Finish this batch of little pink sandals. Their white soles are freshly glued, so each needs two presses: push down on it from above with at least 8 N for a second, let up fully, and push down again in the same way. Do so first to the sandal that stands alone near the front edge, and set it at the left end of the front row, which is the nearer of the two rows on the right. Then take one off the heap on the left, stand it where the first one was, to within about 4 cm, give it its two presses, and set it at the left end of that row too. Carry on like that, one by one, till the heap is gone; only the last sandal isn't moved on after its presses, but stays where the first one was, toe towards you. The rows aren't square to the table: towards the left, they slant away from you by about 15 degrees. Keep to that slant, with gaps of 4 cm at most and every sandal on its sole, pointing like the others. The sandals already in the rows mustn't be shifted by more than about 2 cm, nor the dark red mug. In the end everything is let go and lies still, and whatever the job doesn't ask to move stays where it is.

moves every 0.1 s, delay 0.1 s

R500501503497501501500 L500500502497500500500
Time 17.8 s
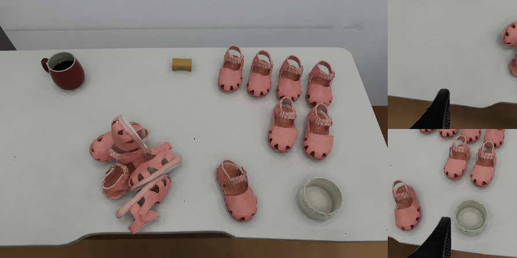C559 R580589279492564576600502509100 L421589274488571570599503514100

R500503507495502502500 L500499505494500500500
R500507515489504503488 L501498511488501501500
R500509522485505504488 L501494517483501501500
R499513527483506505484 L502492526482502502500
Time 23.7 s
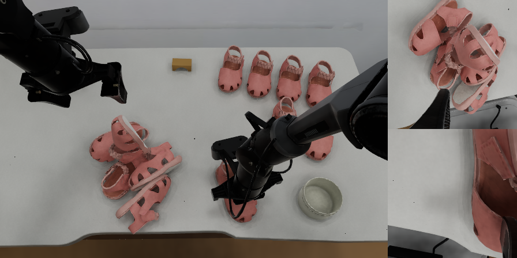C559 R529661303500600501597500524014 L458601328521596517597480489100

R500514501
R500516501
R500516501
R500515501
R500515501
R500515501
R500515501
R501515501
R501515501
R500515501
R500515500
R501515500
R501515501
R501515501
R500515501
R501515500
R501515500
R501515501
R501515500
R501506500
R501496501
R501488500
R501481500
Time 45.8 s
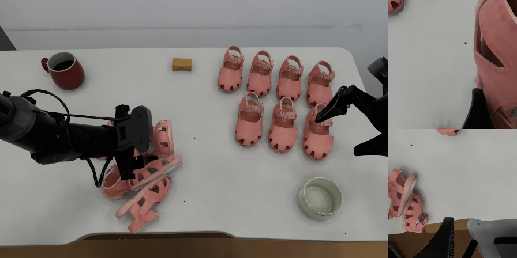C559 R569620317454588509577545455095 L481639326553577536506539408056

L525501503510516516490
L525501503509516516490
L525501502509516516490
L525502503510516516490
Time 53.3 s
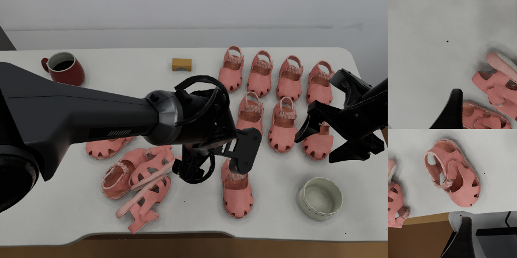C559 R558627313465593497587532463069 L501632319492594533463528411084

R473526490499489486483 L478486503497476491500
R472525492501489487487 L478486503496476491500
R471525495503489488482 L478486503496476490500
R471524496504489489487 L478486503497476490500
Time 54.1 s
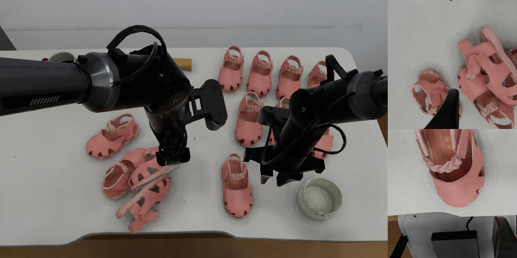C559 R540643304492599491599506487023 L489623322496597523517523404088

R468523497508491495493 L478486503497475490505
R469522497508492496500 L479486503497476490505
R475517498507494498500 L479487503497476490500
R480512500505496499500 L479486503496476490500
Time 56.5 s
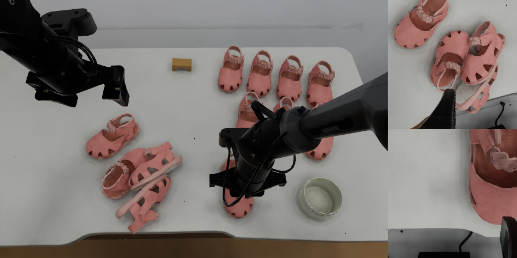C559 R528653302500600501600500500015 L459602327521596516597481485092

L497497501501496499500
L497497502501497499500
L497498502
L497498502
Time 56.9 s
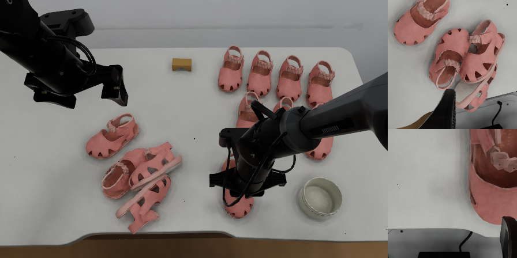C559 R528653302500600501600500500015 L459602327521596515597481487092

L498498501
hold
hold
hold
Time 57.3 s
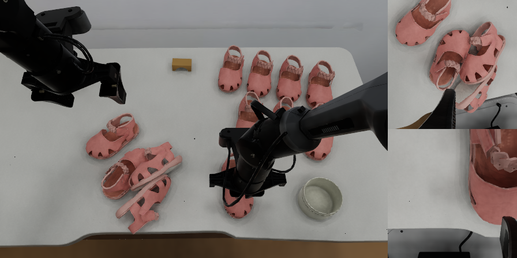C559 R528653302500600501600500500015 L458601327522596516597480488092

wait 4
R499510503
R499518506
R499519506
R499517505
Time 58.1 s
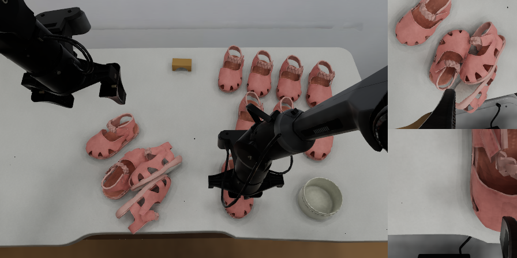C559 R528657303501600501600499500015 L458601327522596516597480488092

R500515504
R501513503
R501509502
R501509502
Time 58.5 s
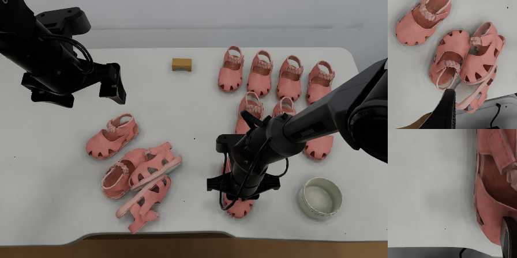C559 R527661303501600501600499500014 L458601327522596516597480488092

R502510502
R502512502
R502514502
R502515502
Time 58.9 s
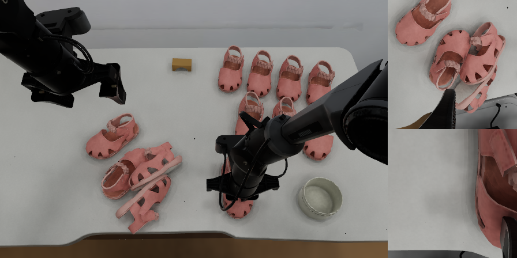C559 R527662303500600501600500500014 L458601327522596516597480488092

R502514501
R502514502
R502513502
R502513501
R502513502
R502513502
R502513502
R502513501
R502513502
R502513502
R502513502
R502513502
R502513502
R502513501
R502504502
R502495502
R502487501
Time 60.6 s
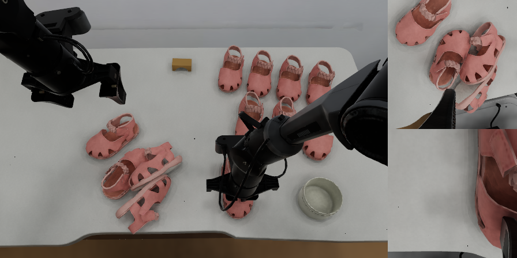C559 R527662303501600501600499500014 L458601327522596516597480488092

R502480501
R503483501
R504489500
R506502498
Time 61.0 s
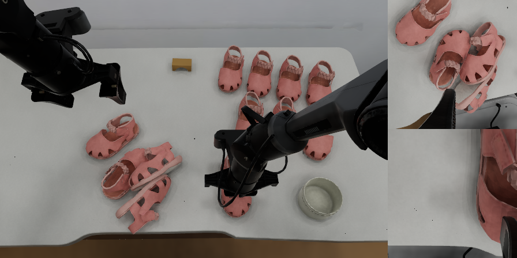C559 R526658305499600503600501500014 L458601327522596516597480488092

R507509497
R506513498
R506514498
R505509499
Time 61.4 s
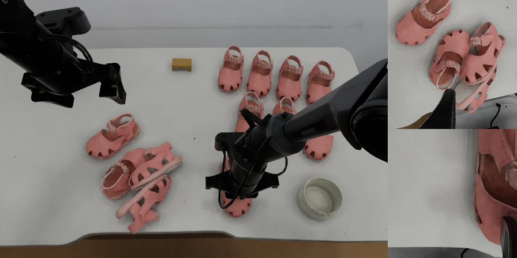C559 R526660304500600502600500500014 L458601327522596516597480488092

R504509500
R504511499
R504513499
R505514499
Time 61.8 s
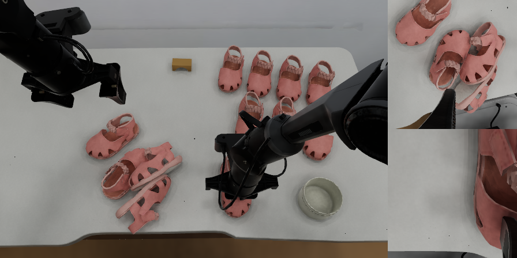C559 R526662304500600502600500500014 L458601327522596516597480488092

R505515499
R505514499
R505514499
R505513499
R505513499
R505513499
R505513499
R505513499
R505513499
R505513499
R505513499
R505513499
R505513499
R505513499
R505513499
R505499499
R505485499
R505481498498500499509
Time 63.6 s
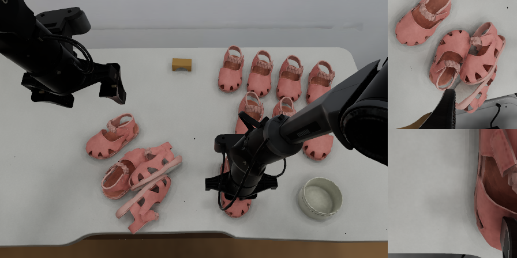C559 R526662304500600502600500500014 L458601327522596516597480488092

R505478498498500499509
R506476501500501499524
R505474504502501499520
R505481512507502499530
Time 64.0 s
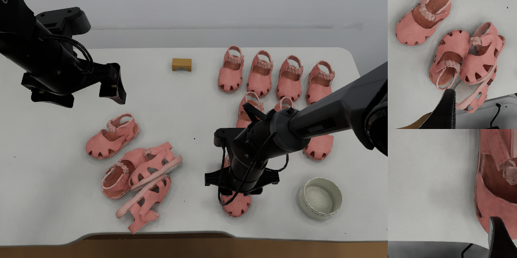C559 R526656305499600503600501501036 L458601327522596516597480488092

R506489517511502499521
R505496521514502499529
R503498523515502499521
R501504521513501500520
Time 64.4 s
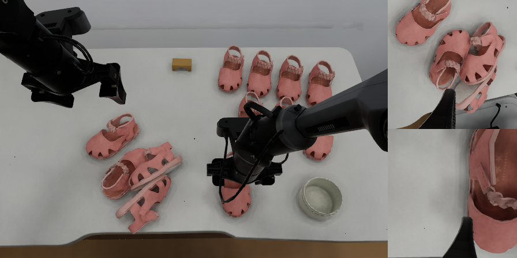C559 R527653311500599515600500499075 L458601327522596516597480488092

R501512517510501500511
R502524512505501500505
R503531508
R502528506
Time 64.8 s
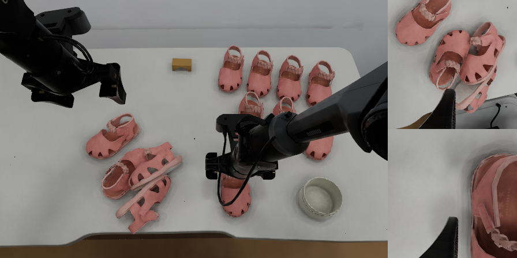C559 R527657317501597526600500498090 L458601327522596516597480488092

R501522508
R501513507
R501507506
R502502504501501500460
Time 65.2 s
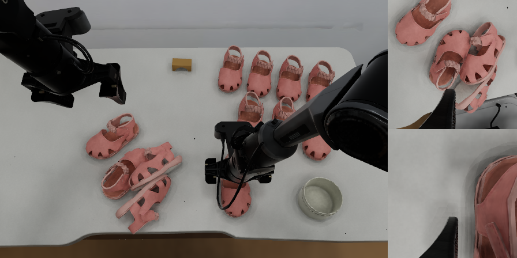C559 R526665318500597526600500499090 L458601327522596516597480488092

R502500503501501500460
R502500502501501500460
R503500502500501500460
R503500501500500499460
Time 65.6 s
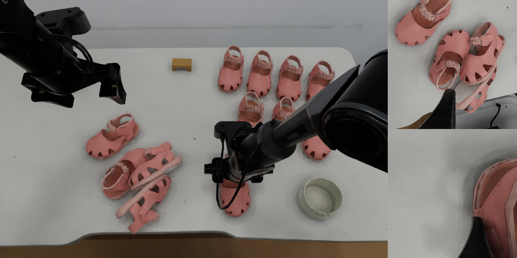C559 R526665319500596527600500499057 L458601327522596516597480488092

R503500501500500499460
R502500501500501500460
R501495500
R501491500
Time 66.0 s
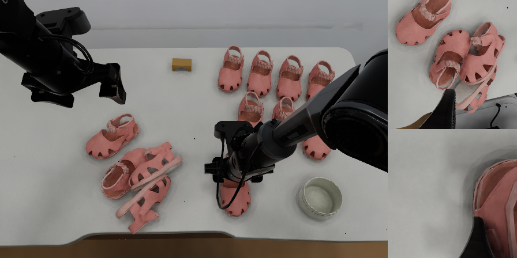C559 R526665319500596527600500499056 L458601327522596516597480488092

R501479499
R501468499
R503467499
R505472498
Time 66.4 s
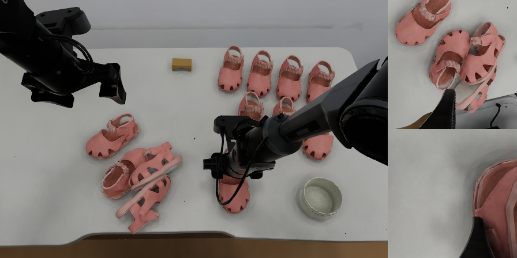C559 R525659319498596527600503499056 L458601327522596516597480488092

R506483497
R506491497
R506496497
R505497498
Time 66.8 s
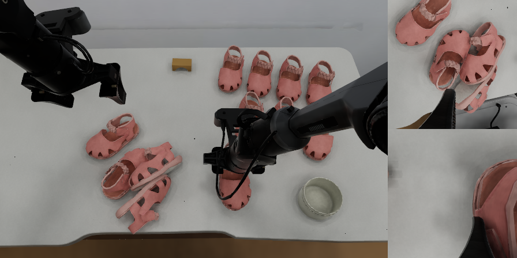C559 R525654319498596527600502499056 L458601327522596516597480488092

R505497498
R504497498
R503497499
R502498499
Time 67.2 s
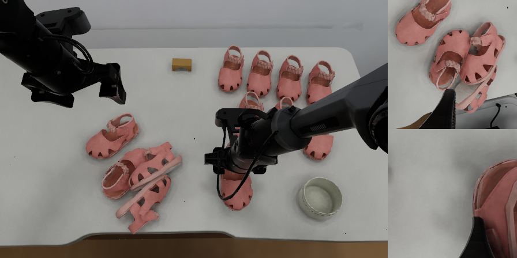C559 R526654319499596527600501499056 L458601327522596516597480488092

hold
hold
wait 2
R498500505
R497500509501501499490
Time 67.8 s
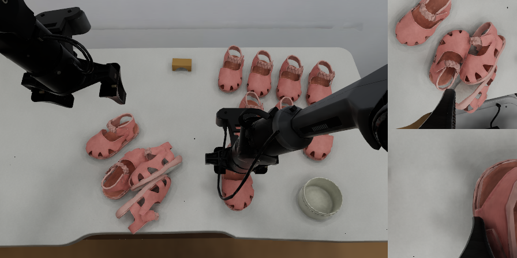C559 R526653319500596527600501498056 L458601327522596516597480488092

R493500522502502499490
R490501532503504499490
R489503539502505498490
R490504541502506498490
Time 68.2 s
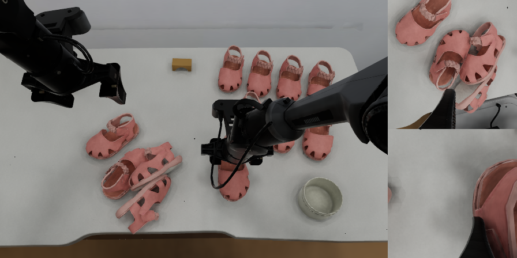C559 R524653326501596529600500496056 L458601327522596516597480488092

R491505541502505498490
R492505541502505498490
R493505542501506498490
R494505542501506498490
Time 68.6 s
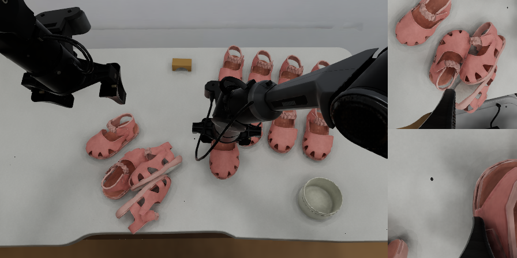C559 R520654339505595531599498490056 L458601327522596516597480488092

R496505542500506499490
R497505542500506499490
R499505542499506499490
R500506542499506500490
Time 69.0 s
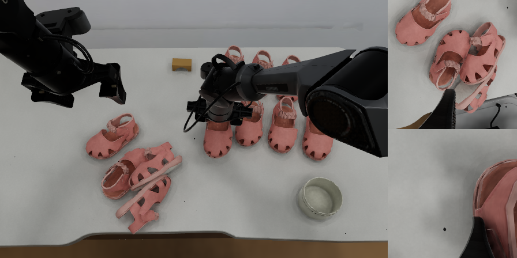C559 R518655353508595531598497482056 L458601327522596516597480488092

R502507541498505501490
R503508537498505501490
R503506526498503501490
R502510519498502501490
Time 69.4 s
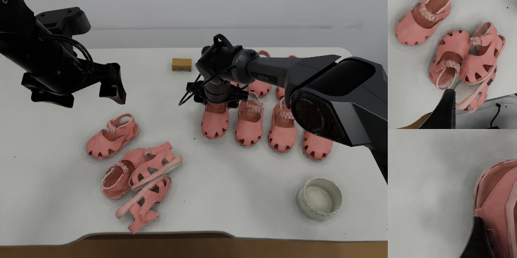C559 R518657365510595529597497476056 L458601327522596516597480488092

R501514515499502501490
R501515514
R501515509
R500513506
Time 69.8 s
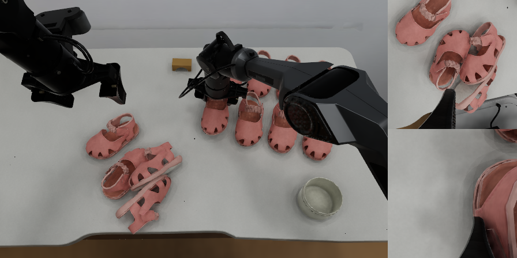C559 R519661369510596527597498474056 L458601327522596516597480488092

R500511505
R499510505
R499509505
R499508505
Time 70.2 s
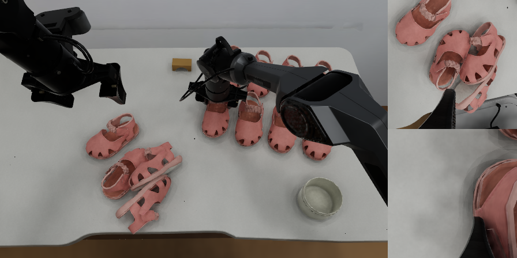C559 R520664369510596526597496474056 L458601327522596516597480488092

R499508505
R498505506
R499505505
R499504505501500501518
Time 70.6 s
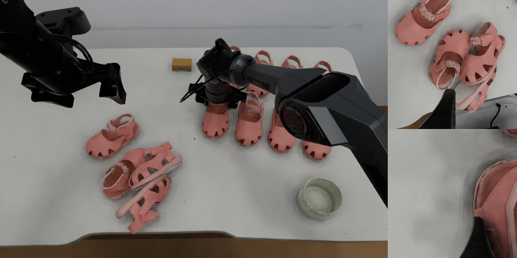C559 R520665369510596526597496474056 L458601327522596516597480488092

R499504505501500501518
R499504505501500501514
R499503504
R499502503
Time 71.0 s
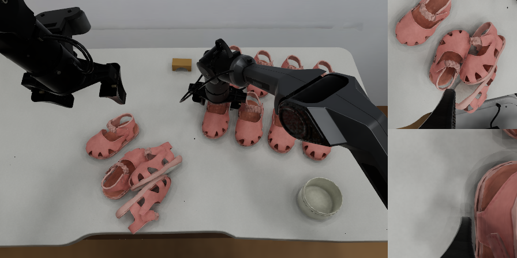C559 R519666370510596526597497474072 L458601327522596516597480488092

R499501502
R499500502
R499500502
hold
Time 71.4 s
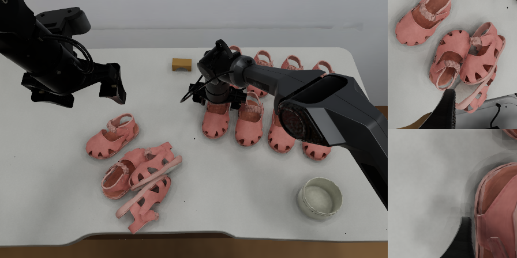C559 R520666370510596526597497474072 L458601327522596516597480488092

hold
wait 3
R499493498 L499505502500502501500
R499486496 L499509505500505503500
R498473491 L498519509499509505500
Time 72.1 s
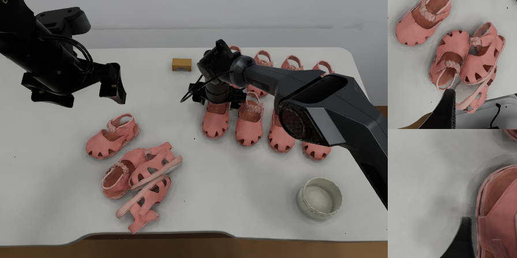C559 R519666370510596526597497474072 L458601328522596516597480488092

R497462487 L496528513498513507500
R496464488 L496525513498512507500
R502467482496500500500 L495527517499514508500
R508469475493499500500 L495531520499517509500
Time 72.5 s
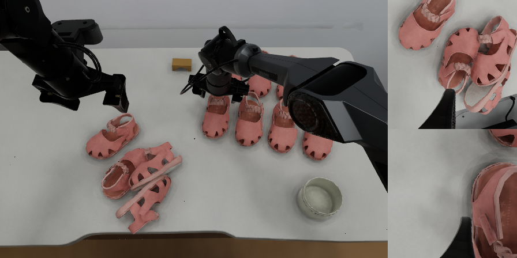C559 R519656369508596528597499475072 L458609330518598511596485478092

R518474469489498501505 L494536522499520509500
R525477467487497502505 L494539522499521509500
R531481468487497503505 L494539522499521508500
R533482467487497504500 L494539523499522508500
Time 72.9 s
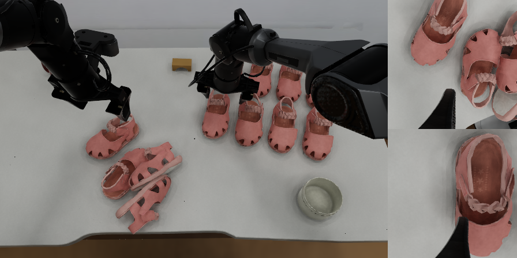C559 R523647361505598519597500477077 L456621335511599505591492459092

R532482467488497505505 L493539523499522508500
R530482467488498506500 L493539522500522507500
R529482467489499507500 L493539522500522507500
R528482466490499508500 L493539522500523506500
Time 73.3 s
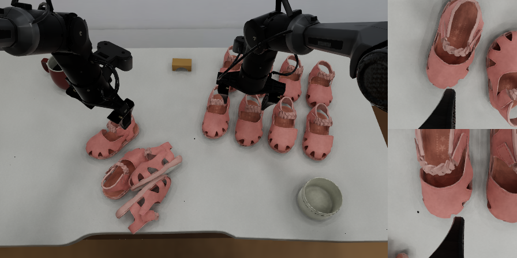C559 R534642352498600507598504479082 L455634341505600501579497439092

R529482465491500509505 L494538522500522506500
R528482466492500509505 L494537521500522506500
R528482467493501510506 L495529517501517505500
R527482467494502510500 L495522513501514504500
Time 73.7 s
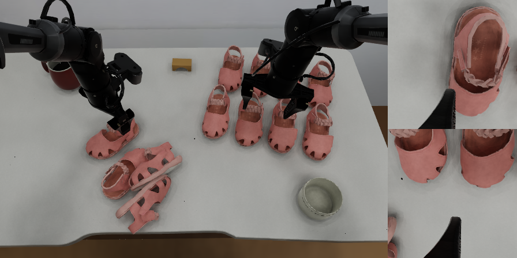C559 R544636343487599498597512477087 L453647347500600500563500422093

R527482467495503511500 L497512508501508502500
R526482467496504511500 L498506505500505501500
R526482467498505512505 L498503503
R525482467499506512505 L498502503
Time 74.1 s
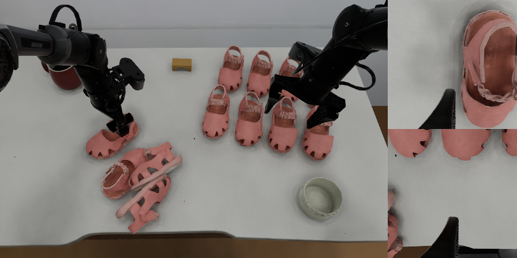C559 R553630334475597495593522472090 L453651349498600501556501417093

R524483469500508512505 L498503502
R522484472501508511500 L499503501
R516488478501506508500 L499502500
R512490481502505507500
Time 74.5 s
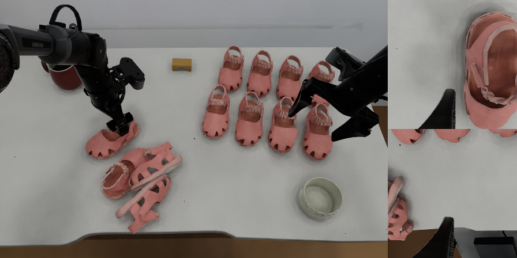C559 R562625326463593500587534464096 L453651350498600501556502417093

R509491482502505506500
R508492483501505505500
R507493486501504504500
R505495488501503503500
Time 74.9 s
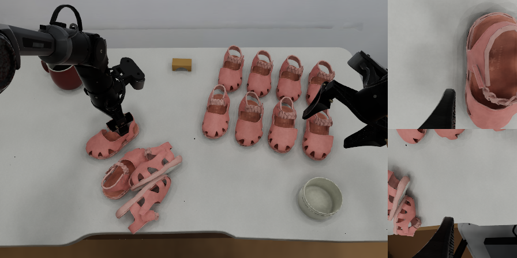C559 R566622322458591505582540459096 L453651350498600501555502417093

R503496489500502503500
R502496489500502503500
R502496489500503503500
R502496488501503503500
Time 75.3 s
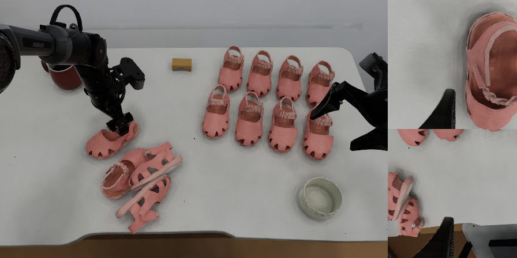C559 R568621320457590508580543457096 L453651350498600501555502417093

R502497489500502503500
R500498492
R498499494
R497499493
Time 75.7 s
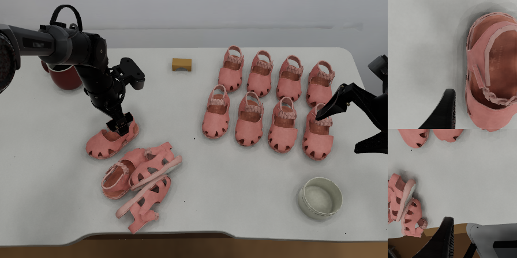C559 R569620319455589511578544455096 L453651350498600501555502417093

R496499493
R496499493
R497499494
R497499496
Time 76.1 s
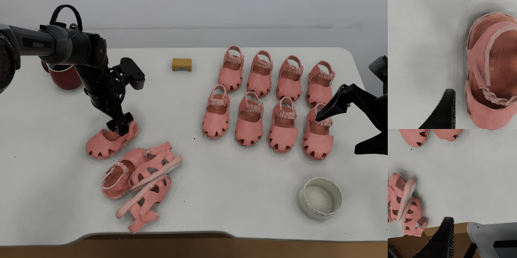C559 R569620318455589511577545455096 L453651350498600501555502417093

R498499497
hold
hold
hold
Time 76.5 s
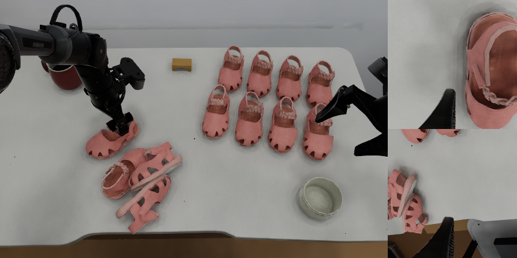C559 R569620317454588510577545455096 L453651350498600501555502417093

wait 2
L500508500
L500515500
L500527501501500501500
L500535503
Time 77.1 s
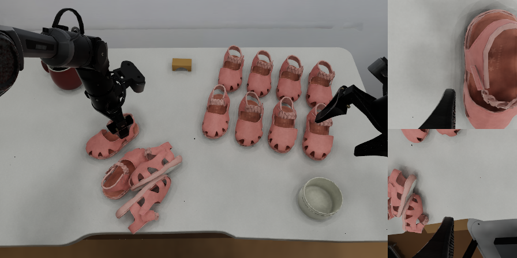C559 R569620317454588510577545455096 L452654349498600499555501417093

L500534504
L500530503
L501518504
L501509505
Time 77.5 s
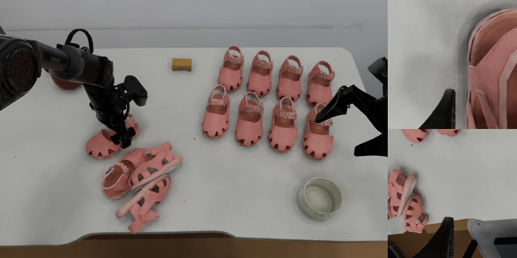C559 R569620317454588510577545455096 L452665348497600499554501416093

L501503505502499499460
L501501505502499499460
L501500504502499499460
L501500503501500500460
